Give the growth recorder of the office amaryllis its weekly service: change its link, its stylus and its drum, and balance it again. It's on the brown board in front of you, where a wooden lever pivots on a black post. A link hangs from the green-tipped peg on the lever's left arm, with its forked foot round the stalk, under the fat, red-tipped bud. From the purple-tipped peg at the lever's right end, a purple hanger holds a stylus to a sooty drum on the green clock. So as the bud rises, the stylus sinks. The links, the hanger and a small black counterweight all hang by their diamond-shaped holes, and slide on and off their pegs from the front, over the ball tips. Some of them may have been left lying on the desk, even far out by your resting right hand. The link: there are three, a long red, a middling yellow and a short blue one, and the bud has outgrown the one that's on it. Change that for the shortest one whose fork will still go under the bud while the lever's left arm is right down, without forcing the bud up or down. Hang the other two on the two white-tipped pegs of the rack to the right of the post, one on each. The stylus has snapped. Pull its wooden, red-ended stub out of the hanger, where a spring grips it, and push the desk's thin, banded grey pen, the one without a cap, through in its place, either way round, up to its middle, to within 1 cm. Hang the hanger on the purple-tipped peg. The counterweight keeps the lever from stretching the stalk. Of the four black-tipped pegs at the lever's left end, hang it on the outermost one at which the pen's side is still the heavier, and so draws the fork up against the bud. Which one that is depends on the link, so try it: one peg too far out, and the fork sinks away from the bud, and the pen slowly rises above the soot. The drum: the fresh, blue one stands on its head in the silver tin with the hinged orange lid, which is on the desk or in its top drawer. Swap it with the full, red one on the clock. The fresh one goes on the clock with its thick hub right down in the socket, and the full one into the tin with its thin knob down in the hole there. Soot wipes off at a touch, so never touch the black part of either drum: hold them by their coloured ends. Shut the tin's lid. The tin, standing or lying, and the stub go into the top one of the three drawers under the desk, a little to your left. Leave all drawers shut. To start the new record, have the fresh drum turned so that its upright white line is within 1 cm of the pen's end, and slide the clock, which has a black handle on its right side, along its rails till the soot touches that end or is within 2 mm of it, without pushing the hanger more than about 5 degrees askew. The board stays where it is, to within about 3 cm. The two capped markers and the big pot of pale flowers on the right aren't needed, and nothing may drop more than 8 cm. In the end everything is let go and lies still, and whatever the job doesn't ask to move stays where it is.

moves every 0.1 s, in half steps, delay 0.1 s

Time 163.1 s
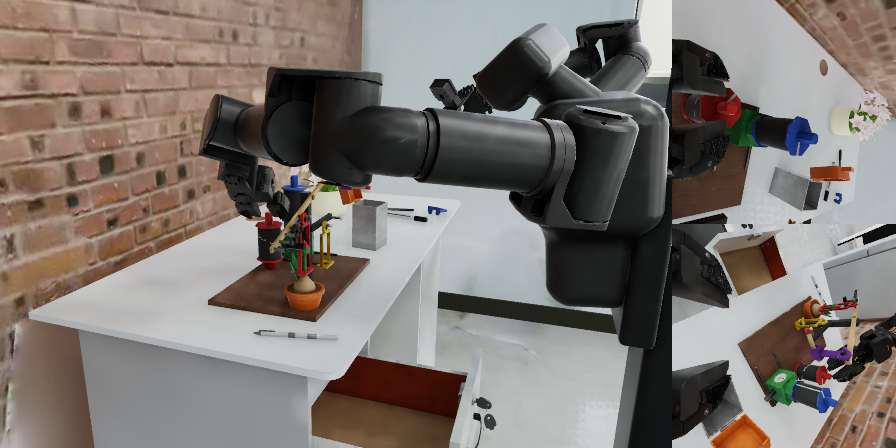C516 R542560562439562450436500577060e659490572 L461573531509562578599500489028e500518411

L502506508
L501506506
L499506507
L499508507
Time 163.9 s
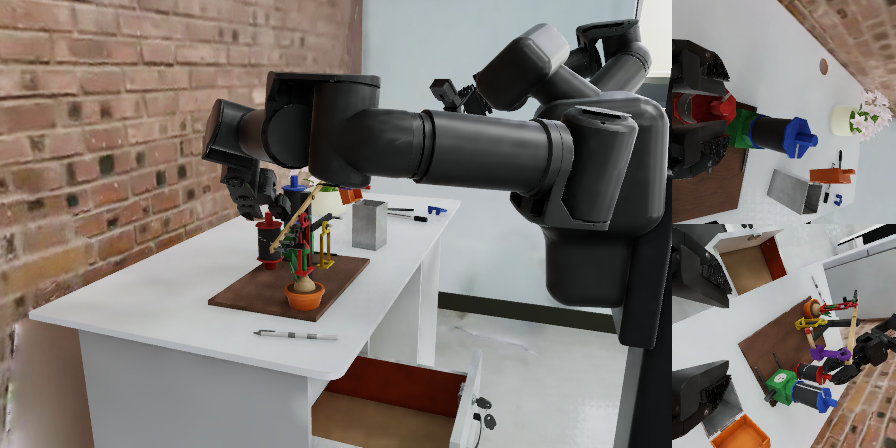C516 R542560562439562450436500577060e659490572 L462575534509561578599500489028e499519413

L501508506
L500506504
L498504501500500500472
L498504501500500500472
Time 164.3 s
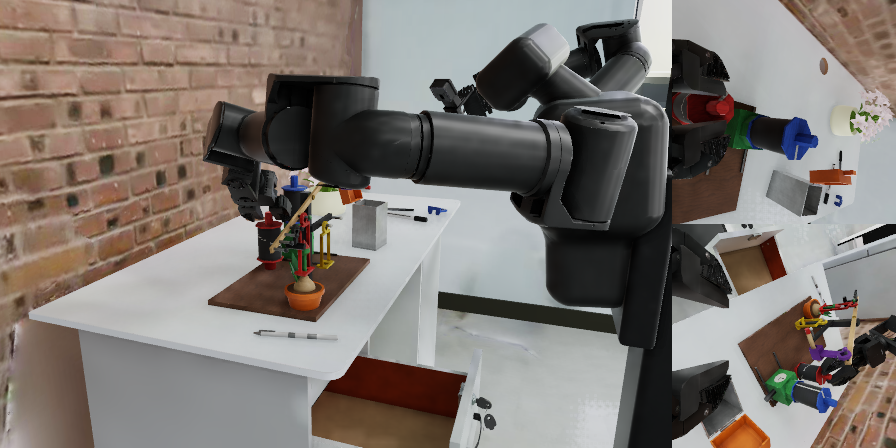C516 R542560562439562450436500577060e659490572 L462575535509561578599500489021e499519414

L500504500500500500480
L502504499500500500485
L501504497500500500485
L501504497500500500485
L502504499
L500504500
L500504500
L502504499
L502504499
L500504500
L500504500
L502504499
L502504499
L502504499
L502504499
L502504499
L500504500
L500492500
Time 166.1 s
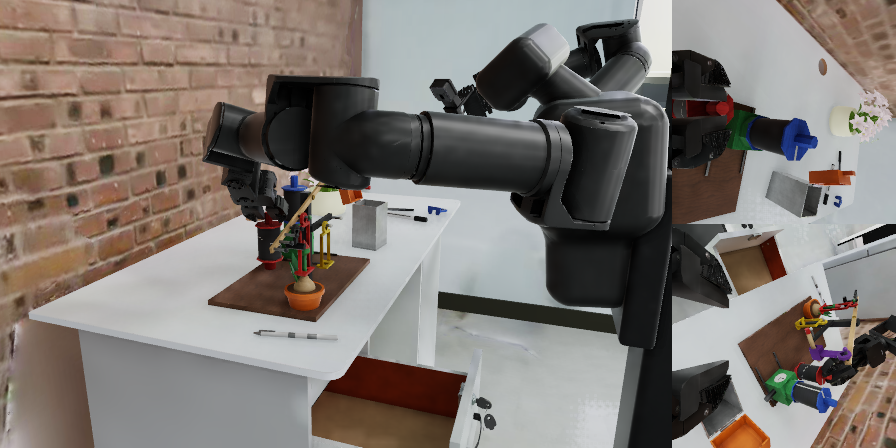C516 R542560562439562450436500577060e659490572 L461575535508561579599500489016e499519414

L500480500
L500468500
L499464503
L500464500502500499490
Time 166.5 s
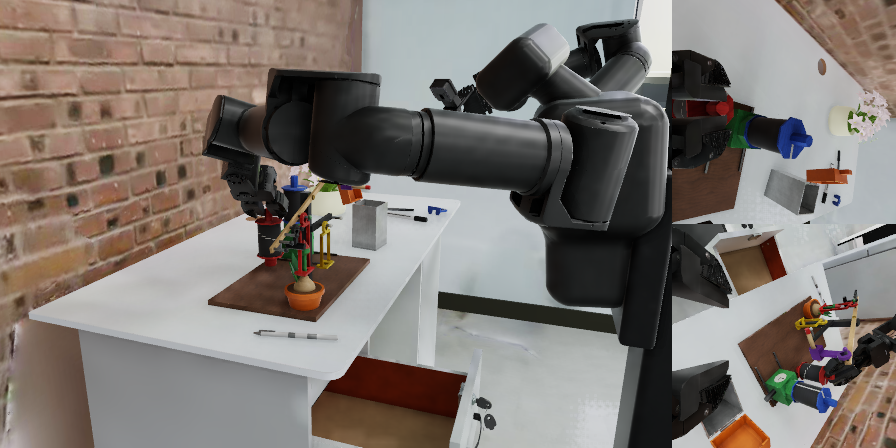C516 R542560562439562450436500577060e659490572 L462571535509561578599500489016e499518414

L504466498503498496490
L503464496504498495490
L503464496504498495490
L503470496504498495490
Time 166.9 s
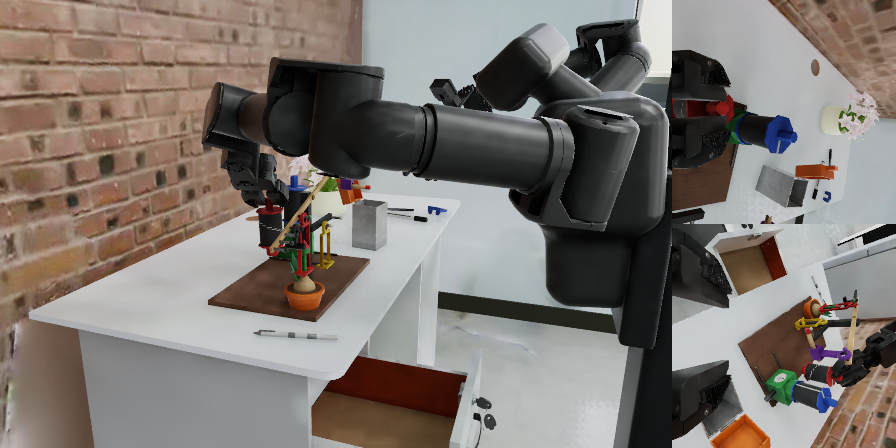C516 R542560562439562450436500577060e659490572 L462566534510560580600496491016e500516412

L504470495506496495490
L505470493508496494490
L505466493508496494490
L506466495507496492490
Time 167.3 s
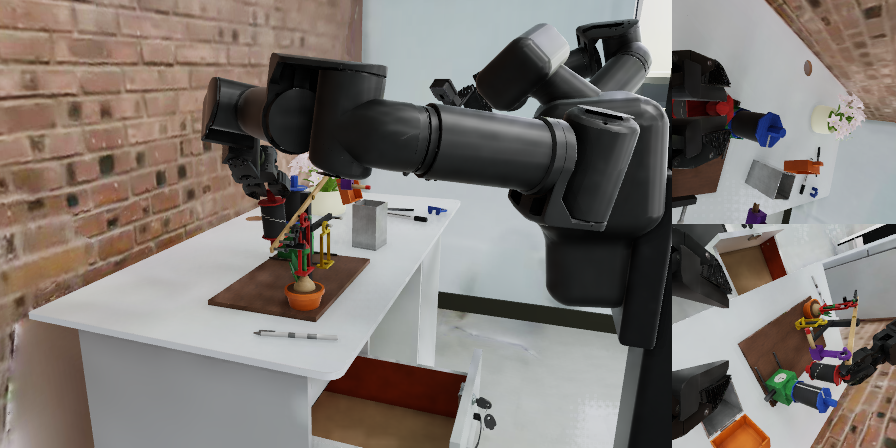C516 R542560562439562450436500577060e659490572 L464561533510556583599492493016e500515409

L506466495507496492490
L505466493508496494490
L503470494506496495490
R495496498496502500500 L504470495508496494490
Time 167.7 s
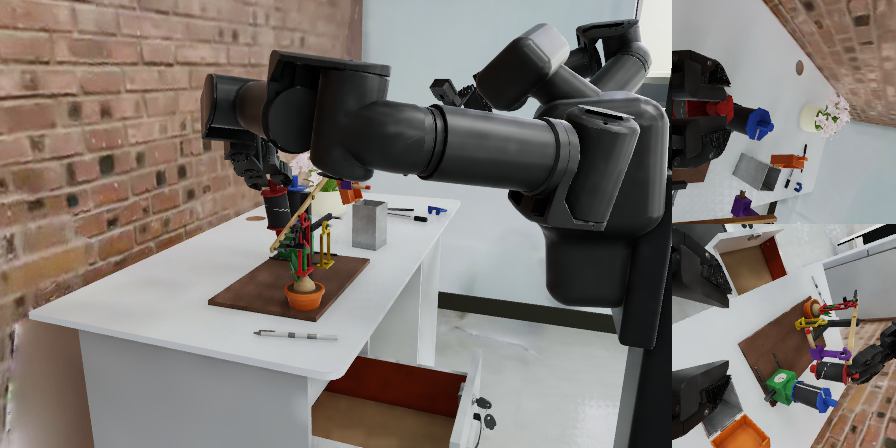C516 R542560562439562450436500577060e659490572 L465555531511551585599486496016e501515406

R492492497493502499500 L506468495509496491490
R492492497491500500500 L507468492509496491490
R492492497491500500500 L508470494507496492490
R490492498491500500500 L508470494507496492490
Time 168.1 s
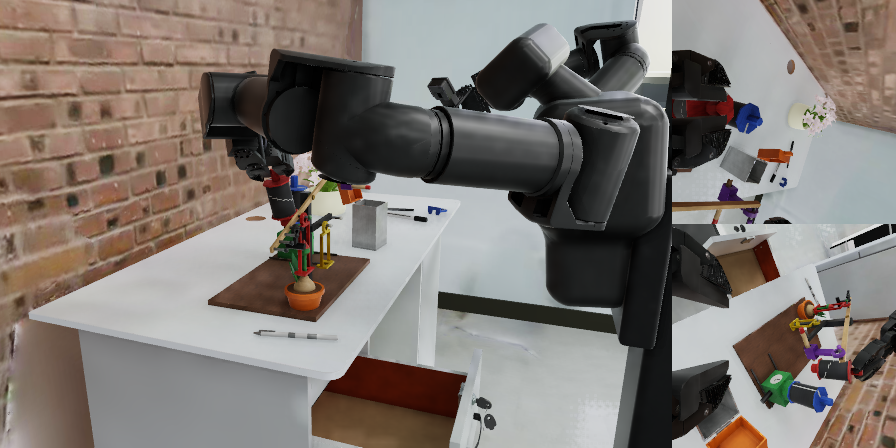C516 R541558561439558447437504577060e658491573 L466549530511546588598480498016e501515402

R492492497494500501500 L508468494509496491490
R487488497489502501495 L507468492511494490490
R484484495485502501495 L507470492510494488490
R482484496484500499500 L510470493510494488490
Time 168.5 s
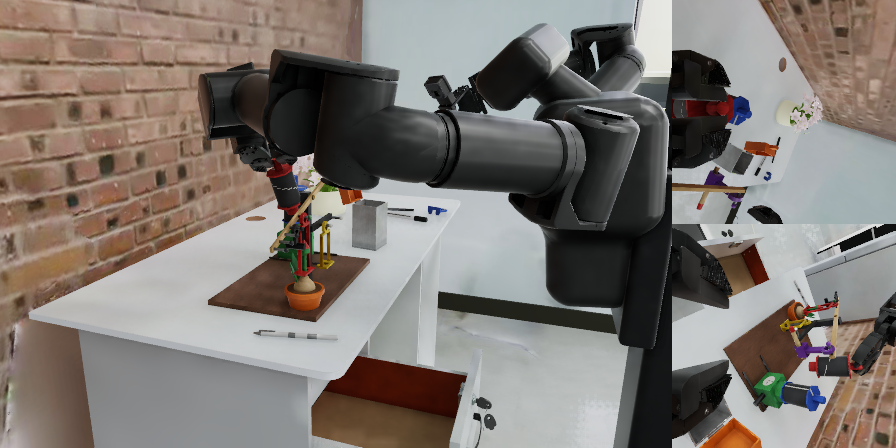C516 R538555560438554443437510577057e656493576 L468544529511539591596473500016e502516398

R481482494482500500500 L510470493510494488490
R485484497487502500500 L508474494511496490490
R485486497487502500500 L507476496511496490490
R481482494483500502500 L509478495511494487490
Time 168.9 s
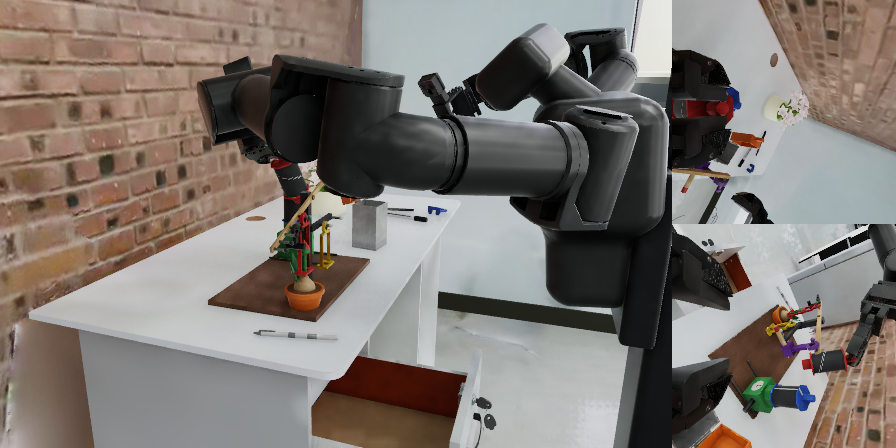C516 R535552558437547437438518576055e654495579 L470539527510532594594465501016e503518394

R480480492480500501500 L511476494511494487490
R481480494482502500500 L510476493511494487490
R487488497489502501500 L507482496507496492490
R487488497489500501494 L505486497507496492490
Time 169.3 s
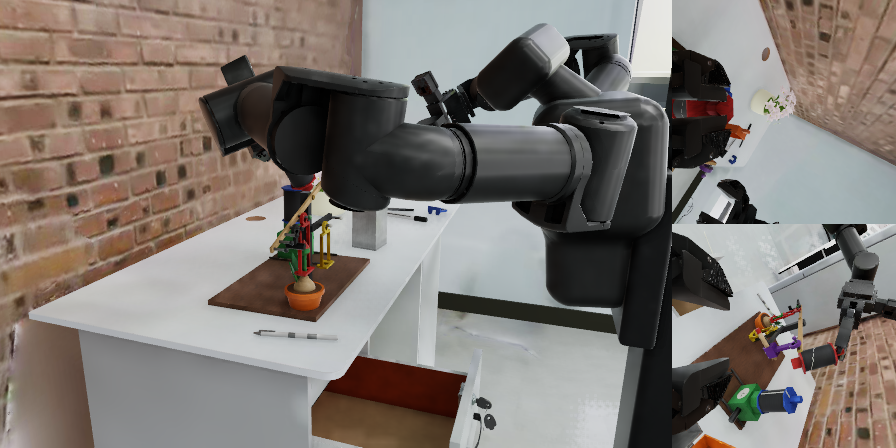C516 R531548557437539433438526574055e651498582 L472535526509525597590457503016e504520390

R483482493482500500494 L508484498511494487490
R481480494480502501500 L509484495513492486490
R479480495482502500500 L511484494511494487490
R487488497489500501500 L507486496507496492490
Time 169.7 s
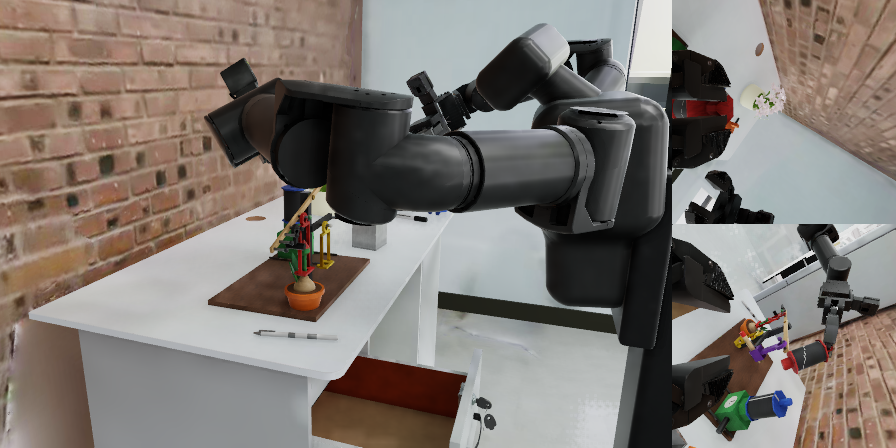C516 R528544555436529429438536570050e649500584 L474532526506516599586449503016e505523387

R487488497489500501500 L505486497507496492490
R482482496483502502500 L507482496510494488490
R480480492480502501500 L509484495511494486490
R481482494482502500500 L509484495513494486490
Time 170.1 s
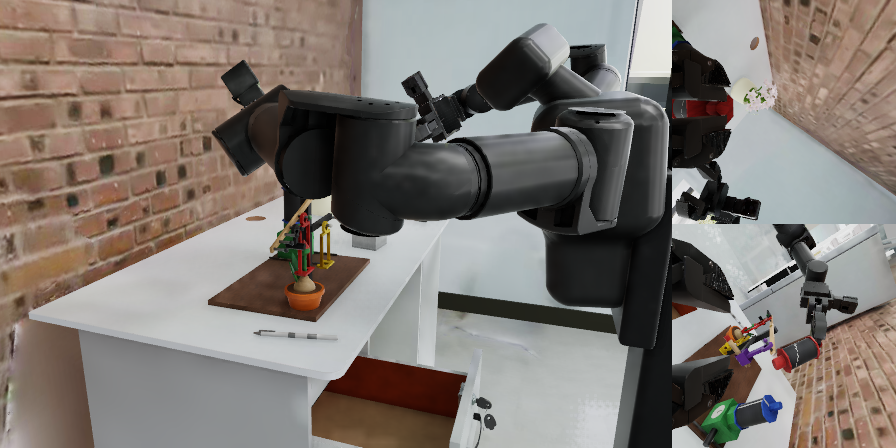C516 R525540554435521427438542566050e647503587 L475529525503510599582442503016e506525384

R487490497488500499500 L505488497509496491490
R486488498489500501500 L507490496507496492490
R482482496483502502500 L507482496510494488490
R480480492480502501500 L511482494511494487490
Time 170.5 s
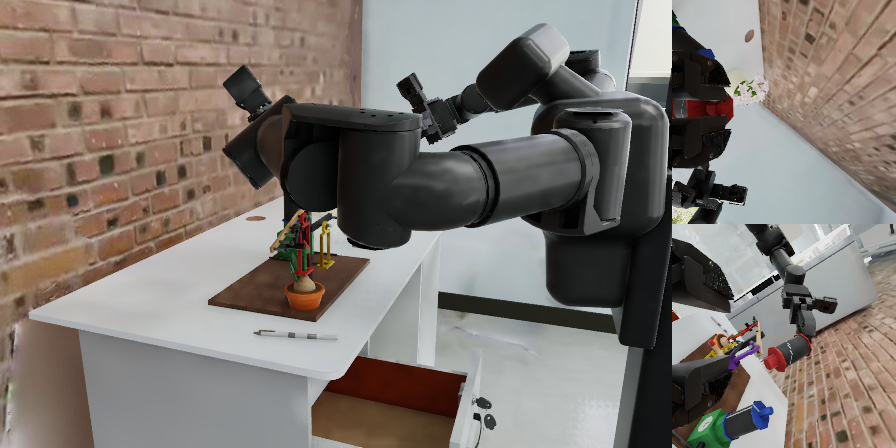C516 R521537552435512425438549562050e645506589 L476527525500503600577436502016e508528382

R479482495482502500500 L511482494511494487490
R486488498488500499500 L507488496507496492490
R487488497489500501500 L505490497507496492490
R482482496485502501500 L505484497510494488490
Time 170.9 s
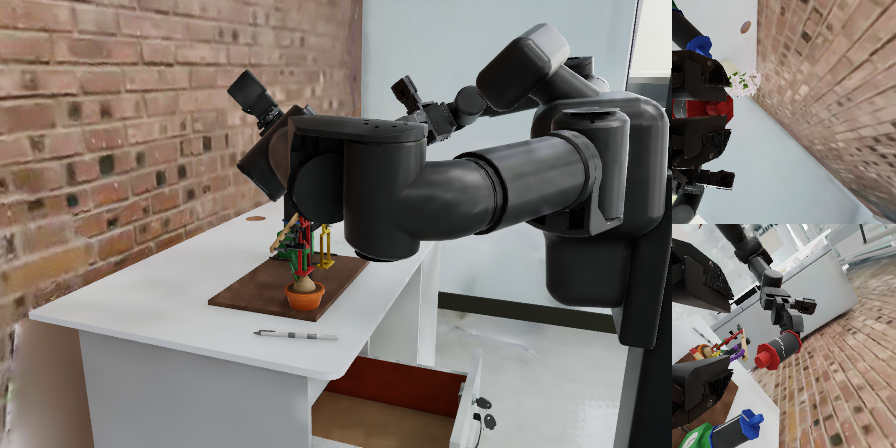C516 R518534551435504424438555557050e642510591 L478524524496497600572430501016e509530379

R479480495480502501500 L509484495511494486490
R479480495480502501500 L511482494513494486490
R487490497488502499500 L507488496509496491490
R487488497489500501500 L507490496507496492490
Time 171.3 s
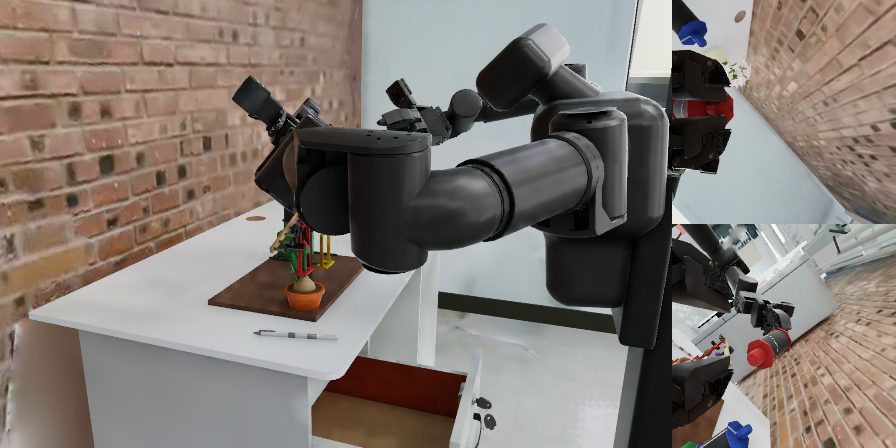C516 R515530550434495425439561550050e639514593 L480522523492490599565424498016e510532377

R482482496485500501500 L506484495510494488490
R478482493480502501500 L509484495511494487490
R479480495480502501500 L510484497511494487490
R488490495488500499500 L507490496507496492490
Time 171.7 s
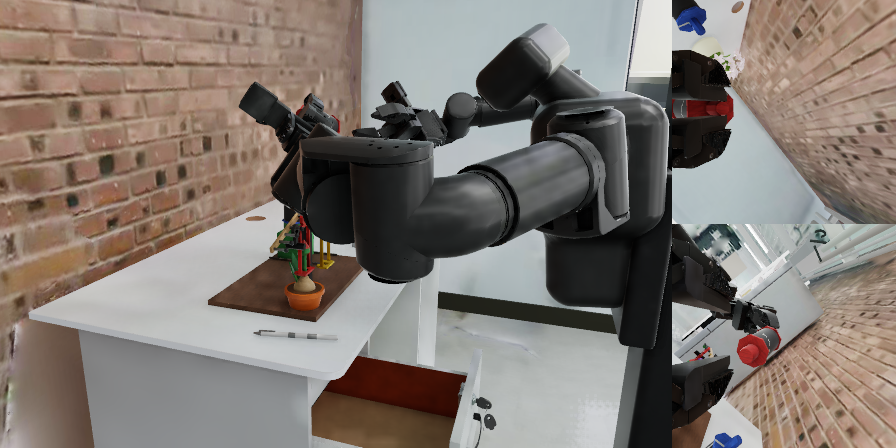C516 R511526549433485427438566543050e637518594 L481518522486484598558419495016e511534376

R487490496488500499500 L507488496507496492490
R482482496483502502500 L506484495510494488490
R481480494480502501500 L512484496511494487490
R481482494482502500500 L512484496511494487490
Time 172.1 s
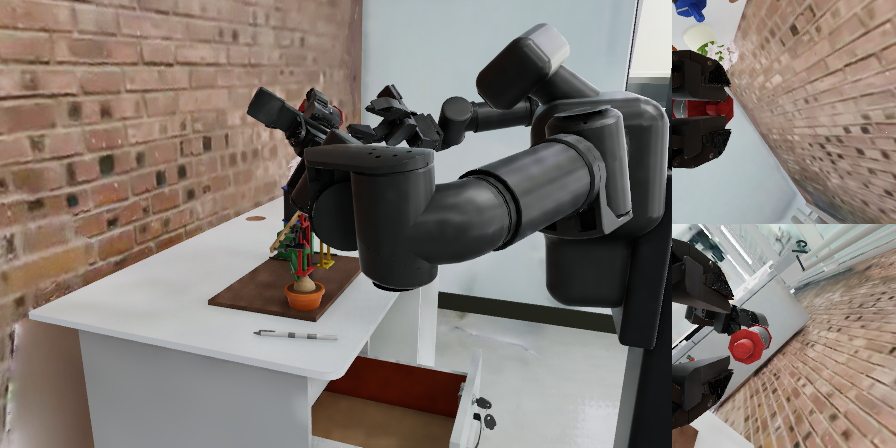C516 R508522548433477430438570536050e634521596 L483516522481479596553415492016e512536376

R488490495489500501500 L508490498507496492490
R488490495489500501500 L508488498507498492490
R481484494482500500500 L507484496510494488490
R484484495485502501500 L510486497510496488490
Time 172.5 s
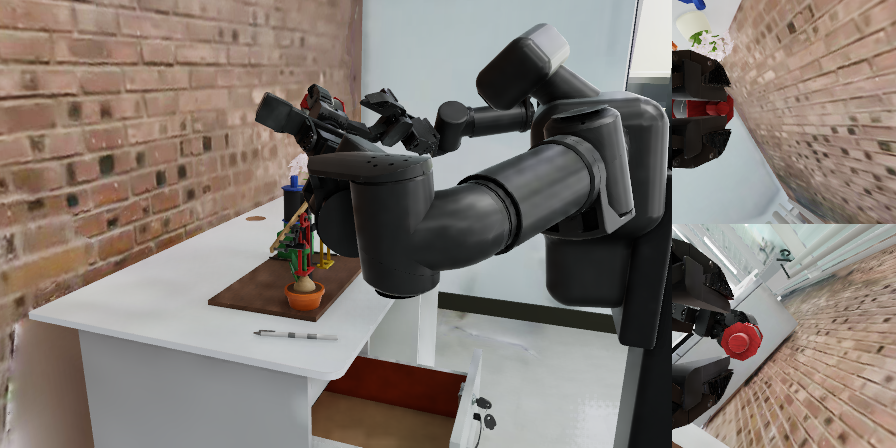C516 R505519546433469432438573528050e632525596 L483513521475475593546412489016e512538376

R493492499494502501500 L509494500506500495490
L502496499
L503496501
L503496501
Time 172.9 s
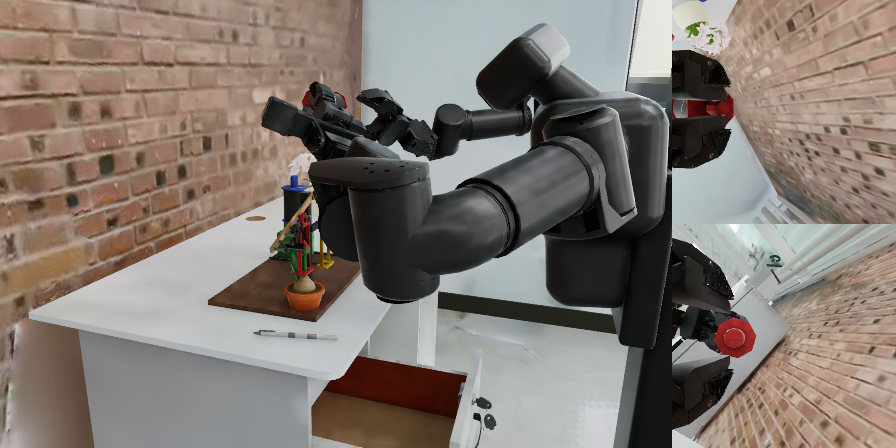C516 R504518546433467434438573527050e631527597 L484513521474473593544411487016e512539377

L501496502
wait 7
R495500496500500500490
R491500491500500500490
R490496489500500500493
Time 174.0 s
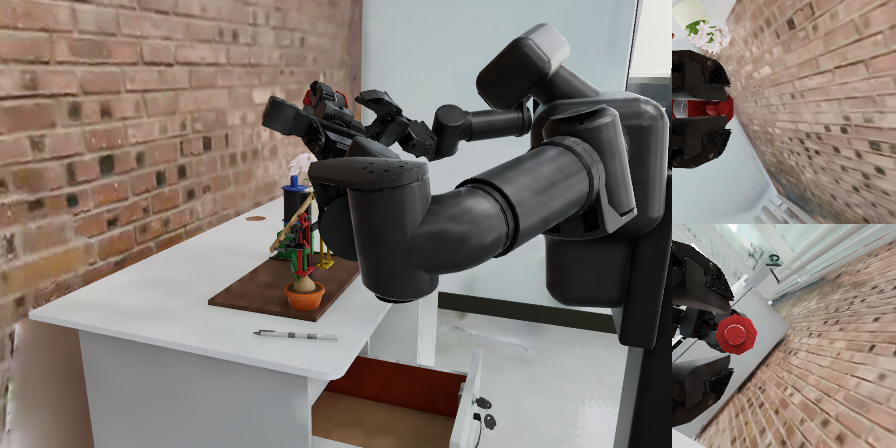C516 R503519545432467434438574527043e630527597 L485513521474473593544411486016e511539377

R493494490
R494494489
R495494491
R496494493
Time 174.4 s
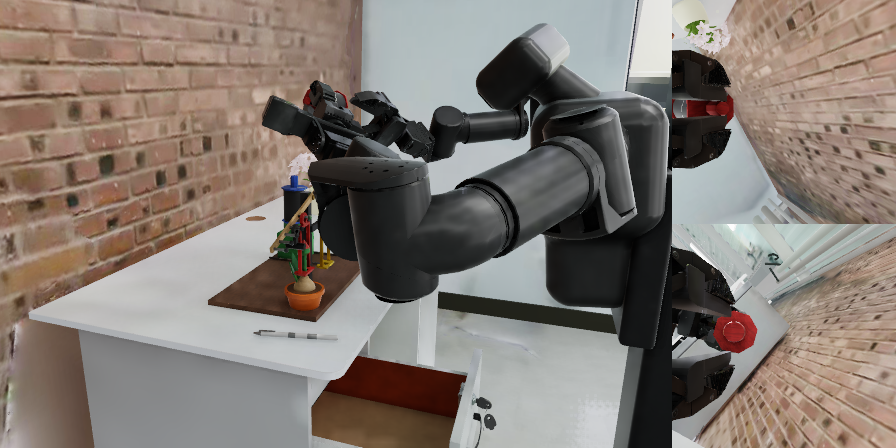C516 R501518543432467434439574527041e629529597 L485513521474473593544411486016e511539377

R495494494
R497494495
R497494495
R495494494
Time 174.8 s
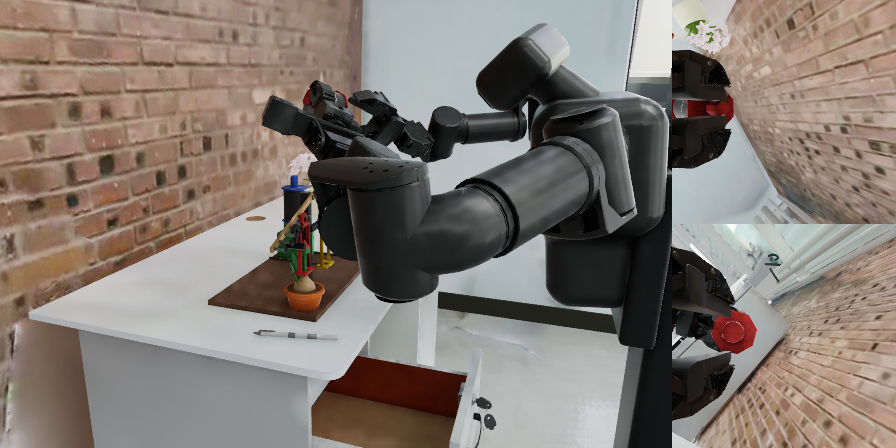C516 R500518543432468434439574527041e628531597 L485513521474473593544411486016e511539377

R495492494
R495492494
R495492494
R495494494
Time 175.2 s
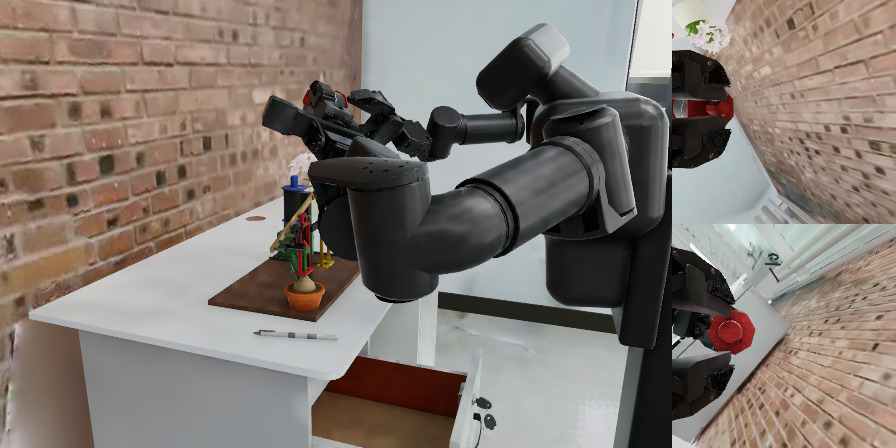C516 R499517541432467434439574526041e626532597 L485513521474473593544411486016e511539377

R495494496
R496494497
R497494499499500503460
R498496501499500503460
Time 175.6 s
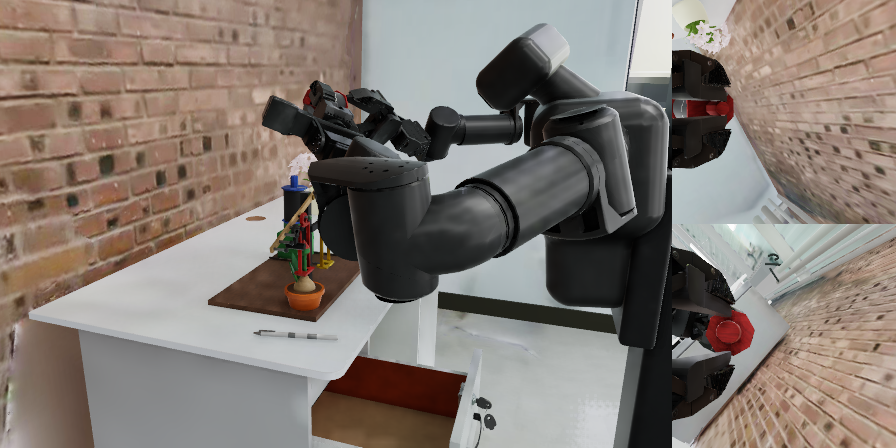C516 R498517540433467434438574526031e625533597 L485513521474473593544411486016e511539377

R499498503501500502469
R499498503502500499475
R499498503500500500475
R499500503500500500475
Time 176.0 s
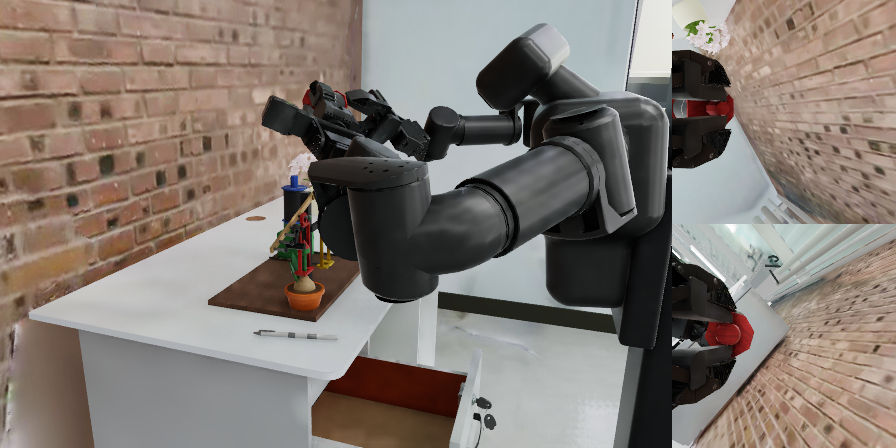C516 R498517540433467434438574526026e625533597 L484513521474473593544411486016e511539377

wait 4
L502500499500500500540
L502500499500500500540
L500500500498500501540
L497502499497500499540
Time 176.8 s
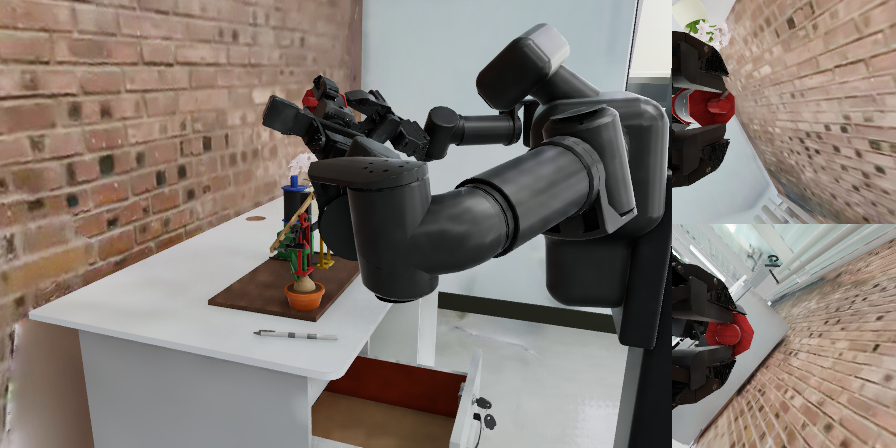C516 R498517540433467434438574526026e625533597 L485512521475473593544412486050e511539377

L497502499499498498532
L495504498499498498522
L500506500499500498511
L500506500
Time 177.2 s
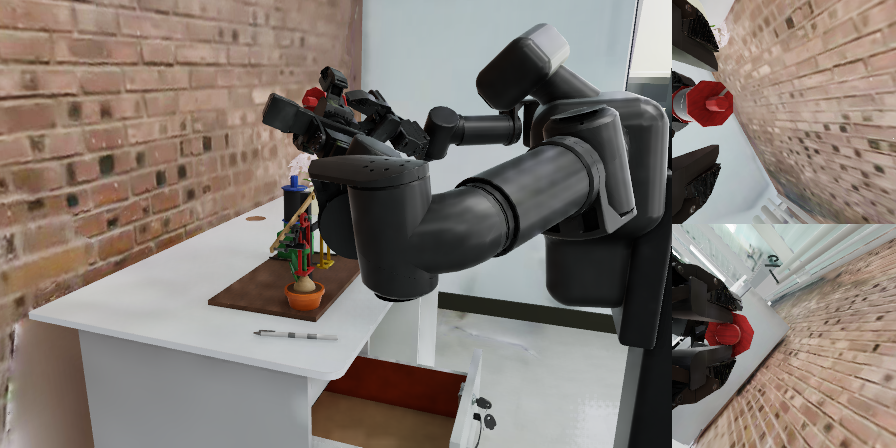C516 R498517540433467434438574526026e625533597 L485512521474473593544411486083e511538377

L498506501
L498506501
L498506501
L497506499
L497506499
L498504501
L498504501
L497504499
L497504499
L497504499
L497504499
L497504499
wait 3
R501500502e502498499
R496504505501502497490e500498500
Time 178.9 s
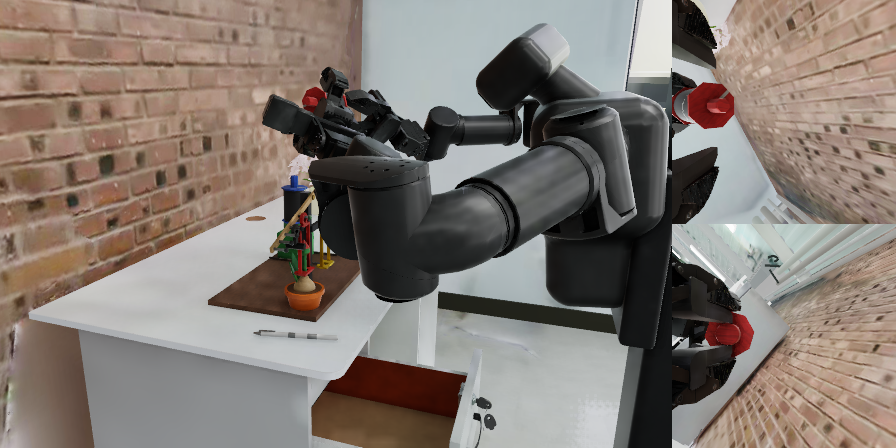C516 R498517540433467434438574526026e625533597 L485512521474473593544411487083e511538377

R489508510503502494490e496498500
R484512517503500489490e492496502
R480514526503502487490e488494502
R477516530503502485490e488494502
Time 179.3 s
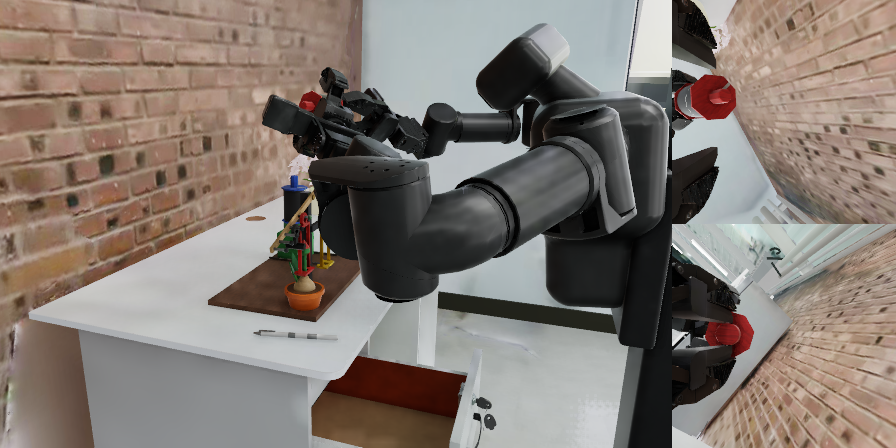C516 R495519543430473434443577529026e624532598 L485512521474473593544411487083e511538377

R478516532504502482490e485492501
R478512536506502481490e483488502
R481512537508500480490e481486503
R484508540508502480490e481482503
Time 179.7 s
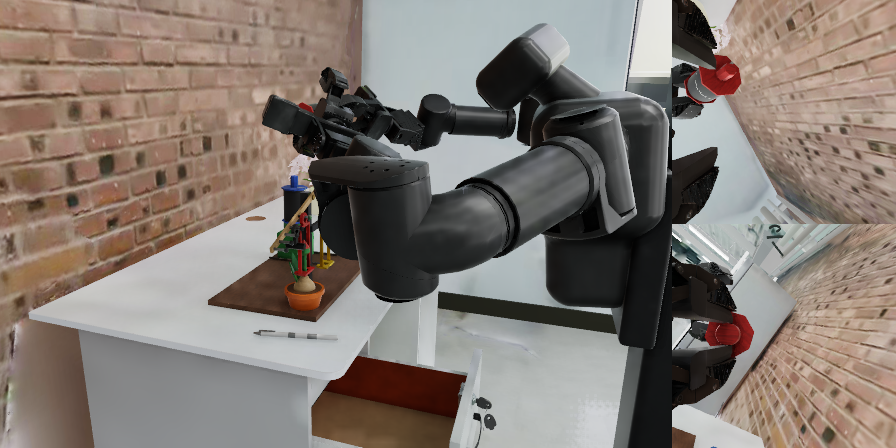C516 R491522549427487433455583533026e621530598 L485512521474473593544411487083e511538377

R488506542508502480490e485478501
R494502541509500482490e485476501
R500498543510502481490e487474500
R508492546510502481490e491472500
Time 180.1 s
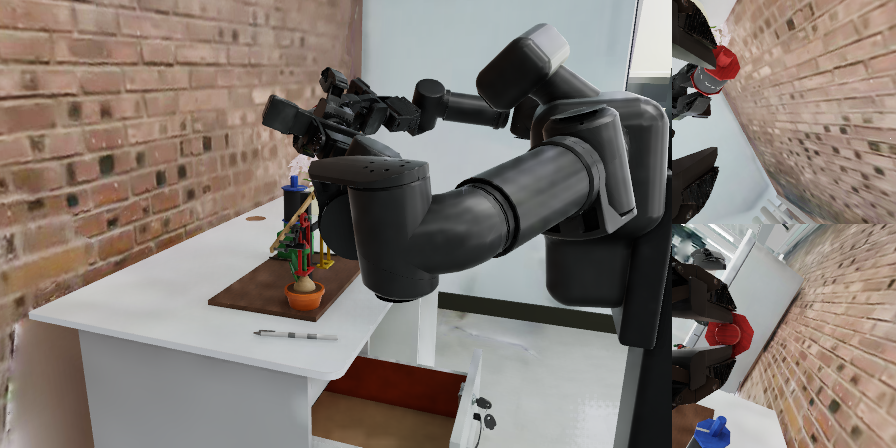C516 R490524557426502433467586539026e618525598 L485512521474473593544411487083e511538377

R514488545510502484490e491470500
R516486544511502486490e495470498
R521484541511502486490e495470498
R526480541510502488490e498472496
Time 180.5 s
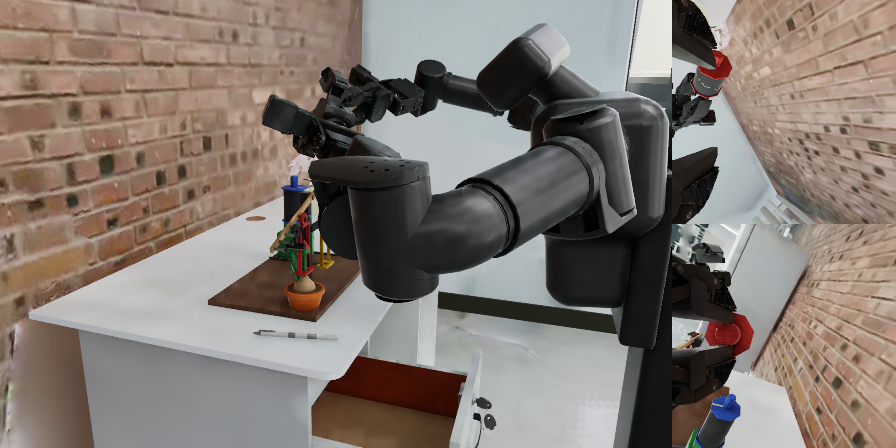C516 R494522565427517434478586546026e616520598 L485512521474473593544411487083e511538377

R529478539508502489490e501474497
R526480534507502492490e503476496
R525482530506502495490e504478495
R522486525505502493490e505482497
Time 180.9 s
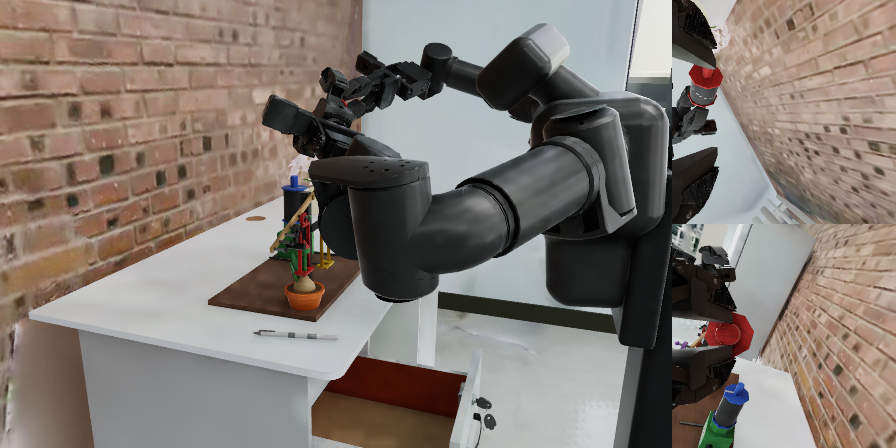C516 R500518572427525436484584552026e616515598 L485512521474473593544411487083e511538377

R516488519504502495490e504488498
R510492511e504494498
R505498504e502498499
hold
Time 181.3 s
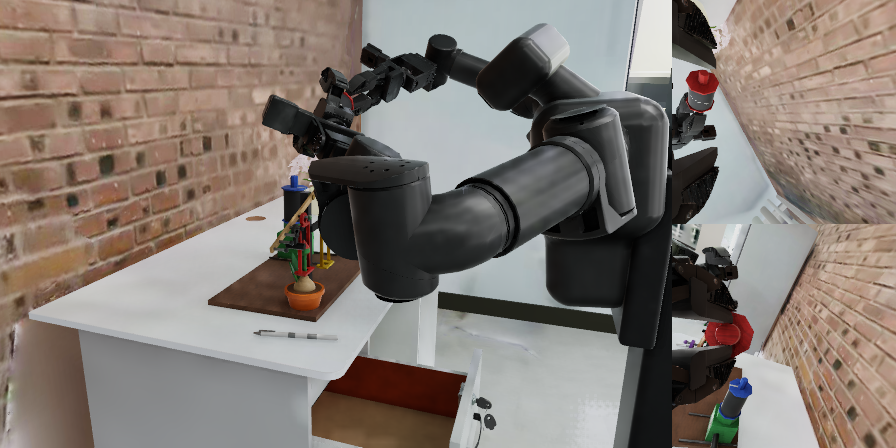C516 R502516574427528437486583553026e617513597 L485512521474473593544411487083e511538377

hold
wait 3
R500502496501500497490e497496499
R500510482509498491490e489482497
R502518465519494481490e478462493
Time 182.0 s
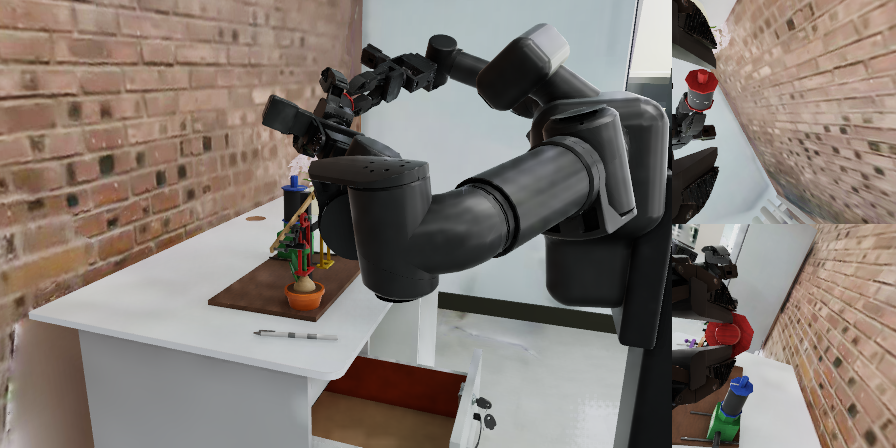C516 R502517574428532438489583555026e616510596 L485512521474473593544411487083e511538377

R508518460528492476490e475444486
R516516474535494475490e481434481
R526516493536500474490e490432476
R531508507535504477490e498436474
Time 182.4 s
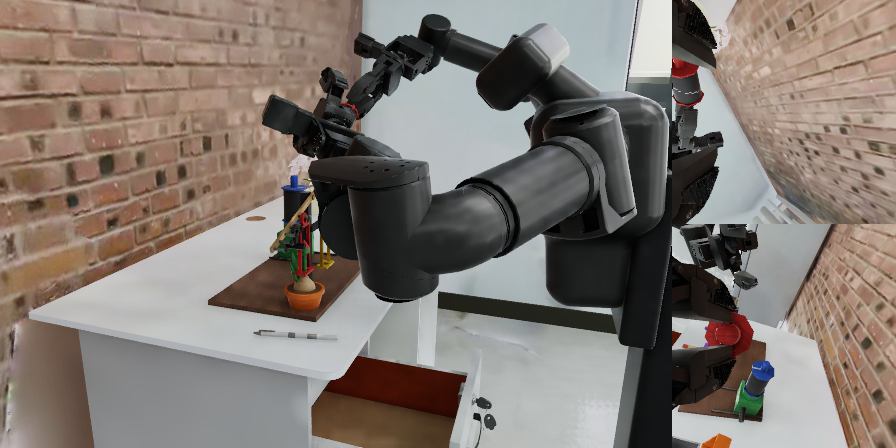C516 R506521567439558446501569573026e613500593 L485512521474473593544411487083e511538377

R531504516529504483490e504448478
R520500512520502490490e503468485
R509500509507502496490e503488494
hold
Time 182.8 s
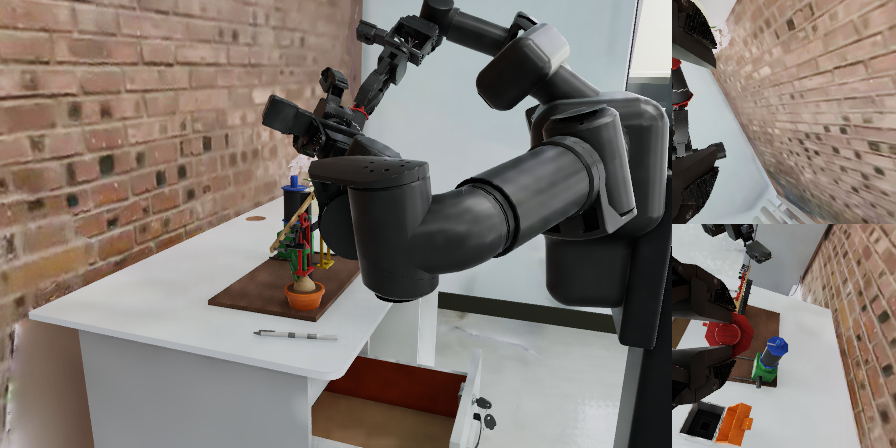C516 R510522570443570457508557582026e613492590 L485512521474473593544411487083e511538377

hold
hold
hold
R497510495505500497490e495490496
R492534488517500489490e489470483
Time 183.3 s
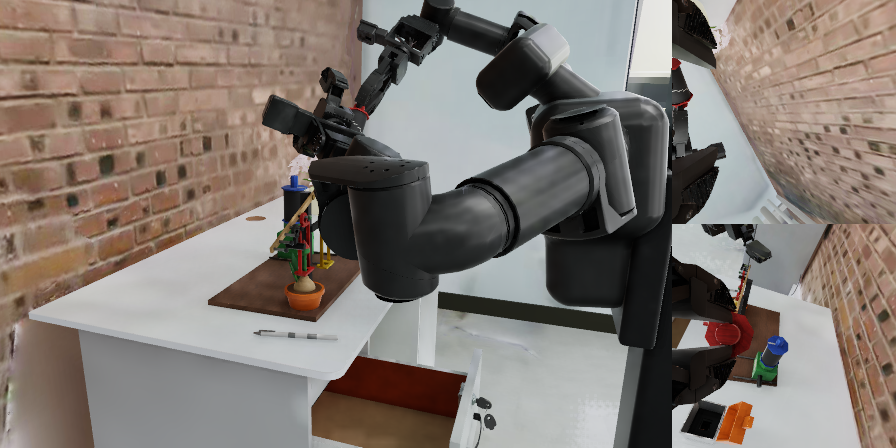C516 R510523570443570458508556582026e612489588 L485512521474473593544411487083e511538377

R493564486530498480490e477444465
R503586496542500472490e475426448
R518592522549504468490e478420435
R534586548550508470490e486422429
